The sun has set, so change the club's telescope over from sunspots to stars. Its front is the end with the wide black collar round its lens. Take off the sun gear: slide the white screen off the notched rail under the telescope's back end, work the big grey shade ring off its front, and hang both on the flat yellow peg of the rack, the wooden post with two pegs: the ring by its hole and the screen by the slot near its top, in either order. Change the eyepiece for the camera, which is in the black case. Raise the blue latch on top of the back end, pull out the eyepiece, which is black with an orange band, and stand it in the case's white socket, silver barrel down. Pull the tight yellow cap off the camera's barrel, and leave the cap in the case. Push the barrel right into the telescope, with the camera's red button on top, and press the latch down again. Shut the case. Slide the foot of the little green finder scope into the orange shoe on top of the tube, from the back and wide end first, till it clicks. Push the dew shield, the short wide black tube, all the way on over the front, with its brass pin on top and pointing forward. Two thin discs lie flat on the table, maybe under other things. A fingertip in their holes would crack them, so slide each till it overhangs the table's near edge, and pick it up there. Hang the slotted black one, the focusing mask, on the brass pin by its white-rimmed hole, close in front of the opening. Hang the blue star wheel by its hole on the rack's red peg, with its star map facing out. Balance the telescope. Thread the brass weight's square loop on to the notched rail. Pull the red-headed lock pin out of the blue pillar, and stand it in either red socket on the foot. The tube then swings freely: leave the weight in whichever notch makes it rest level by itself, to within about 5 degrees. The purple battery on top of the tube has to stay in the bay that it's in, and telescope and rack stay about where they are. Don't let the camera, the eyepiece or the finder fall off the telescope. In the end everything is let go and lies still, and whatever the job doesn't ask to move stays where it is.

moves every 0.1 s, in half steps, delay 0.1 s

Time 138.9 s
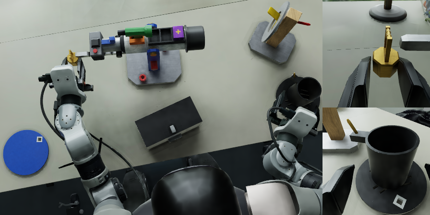C578 R582719297544526586589503454083e587678235 L442711323493528596600500508028e463708240

R507504493
R507504493
R507504493
R505502497
hold
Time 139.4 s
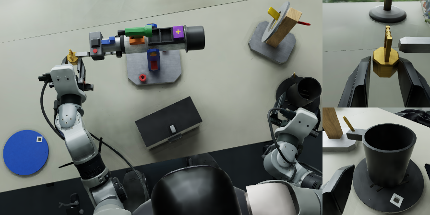C578 R583720296544526586589502454083e587678235 L442711324493527596600500507028e463708240

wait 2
L506500499
L512500500
L516498499
L514500499
L513502498
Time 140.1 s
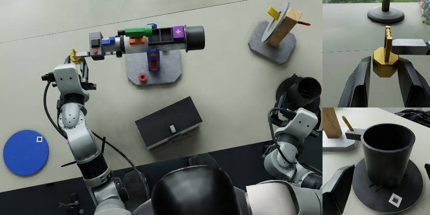C578 R583720296544527586589502454083e588678235 L445710324493527596600500507028e465708240

L514502499
L518502499
L518502499
L520502500
L516502499
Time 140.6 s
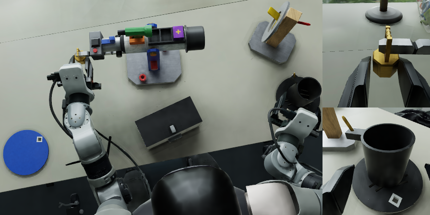C578 R583720296544527586589502454083e588678235 L448710324493527596600500508028e467708240

L514502499
L516504499
L518504499
L519504497
L514502499
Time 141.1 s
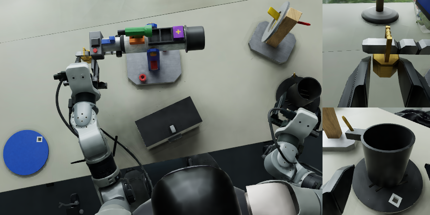C578 R583720296544527586589502454083e588678235 L452710324493527596600500508028e469709240

L514502499
L516504499
L518502499
L518504499
L516504499
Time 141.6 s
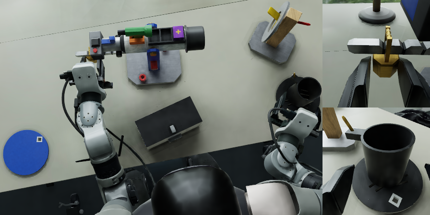C578 R583720296544527586589502454083e588678235 L454710325493527596600500508028e470709240

L514508499
L513512498
L514516499
L513514498
L508510499
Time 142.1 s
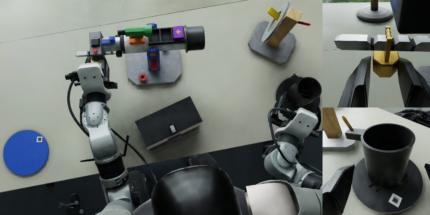C578 R583720296544527586589502454083e588678235 L457711325493527596600500508028e472709239

L504508499
L504506499
L504506499
L504506499
L502506498
hold
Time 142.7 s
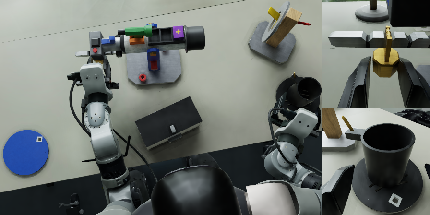C578 R583720296544527586589502454083e588678235 L458712325493527596600500508028e472709239

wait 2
L500502500500500500516
L500502500500500500516
L500500500500500500513
L500504498
L500504498
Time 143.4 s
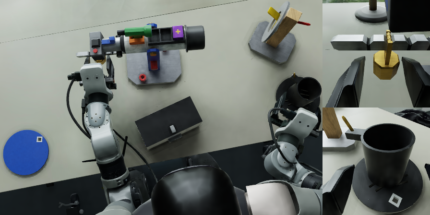C578 R583720296544527586589502454083e588678235 L458712325493527596600500507042e472709239

hold
hold
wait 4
R506502511
R510504522
R513506527
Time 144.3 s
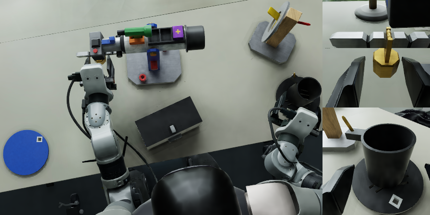C578 R584720298544527586589502454083e587678235 L458712324493527596600500507042e472709239

R511504516
R510504514
R508504514
R507502518
R507502516
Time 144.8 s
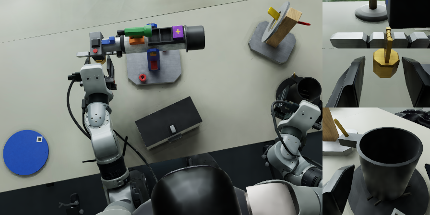C578 R586721301544527586589501454083e587679237 L458712324493527596600500507042e472709239

R506502513
R506502511
R506502511
R502500509
R501500506
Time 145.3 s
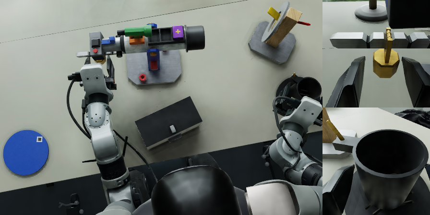C578 R587722303544527586589501454083e587679238 L458712324493527596600500507042e472709239

R499498504502500500460
R499498504502500500460
R499498504502500500460
R497498504502500500460
R498498502502500500460
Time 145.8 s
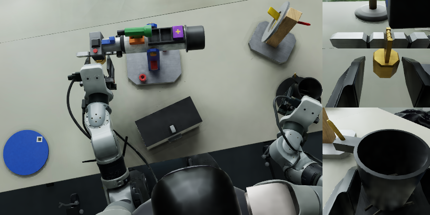C578 R587722304544527586589501454061e587679238 L458712324493527596600500507042e472709239

R500498502502500500460
hold
hold
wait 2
R498480500 L501492472
R500480500e506482503 L501492472e498506477
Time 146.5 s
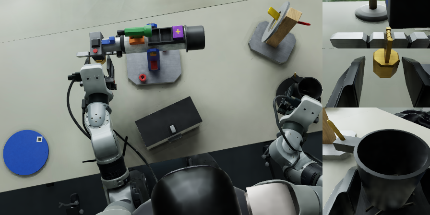C578 R587721304544526586589501454061e587678238 L458712323492528596600500508042e472710237

R498468500 L504484454
R496464501501502506490 L502480437502506500500
R491454504502500511490 L498478414504512499500
R461474525512496535490 L485474395506528499500
R435494543520490557490 L469474380508538499500
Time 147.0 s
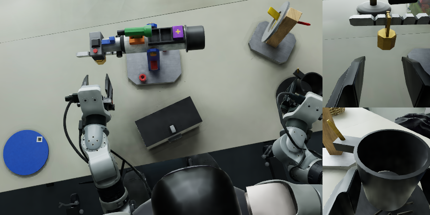C578 R585713306541526587589509456061e588675239 L457710307499528596600501501042e470711225

R417504550525486572490 L466470388506536501500
R418500548527486572490 L473466405504530499500
R417492541528484570490 L477470429502522498500
R416486537530482567490 L479480439500516500500
R410470524531476565490 L484488465502508500500
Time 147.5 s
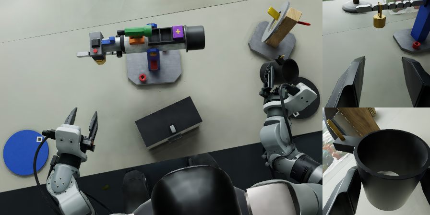C578 R565713316515522596573563474061e584685240 L452706287521527594598500478042e463708209

R404456515533470563490 L487492481
R399438516533464561490 L491496494
R396428523533460561490 L491502494
R400426536529458562490 L491502494
R404428543525456564490e456546520 L491502494
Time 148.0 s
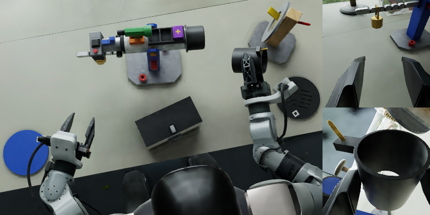C578 R544700321484497599538592509061e578693242 L451705285522526594597501476042e462707207

R423440541518462554490e443554510 L493504497e490494490
R440448536516468544490 L496502497e490494490
R456454526513476529490 L498500500
R464464520510480524490
R478478508506488513490
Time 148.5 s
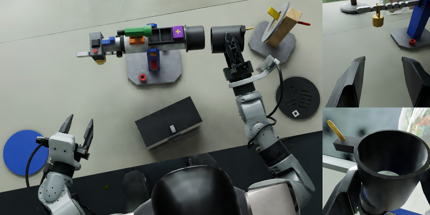C578 R532691329468478592503597524061e568701245 L451705284523527594597501476042e462706206

R487486504505492507490
R492488499504496503490
R490488498
R490486498
R491488496
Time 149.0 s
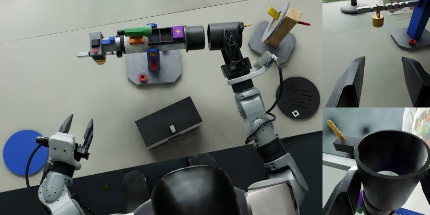C578 R531690330467477591501597525061e566702246 L451705284522527594597501477042e461706206

R493490497
R494494499
R496498499
hold
hold
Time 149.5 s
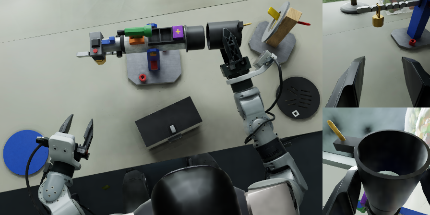C578 R530689329466476591500597526061e565703246 L451705284523527594597501476042e461706206

hold
R492500499
R486500497
R484498497
R484498499e472514495
R488498500e469516492
R490498500
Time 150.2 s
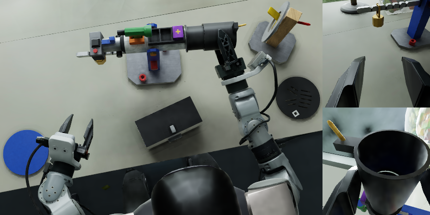C578 R527689329466476591498597525061e563704246 L451705284522527594597501477042e461706206

R494500501
R488500500
R484500499e471510495
R486500499e469512494
R488500500
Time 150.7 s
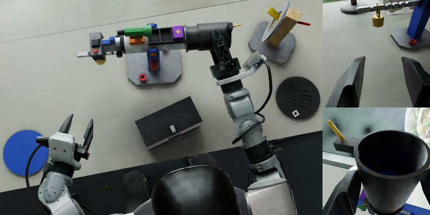C578 R523689328466476591498597525061e558706245 L451705284522527594597501477042e461706206

R492500501
R486502499
R482502499
R482502499
R482502499e476506498
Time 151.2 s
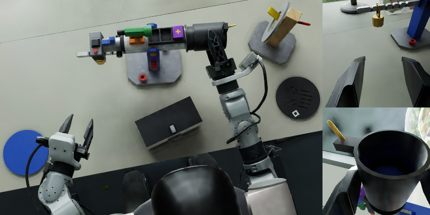C578 R521689328466475591499597526061e554707244 L451705284522527594597501477042e461706206

R482502499e474506497
R482502499
R484502499
R484502499
R488500500
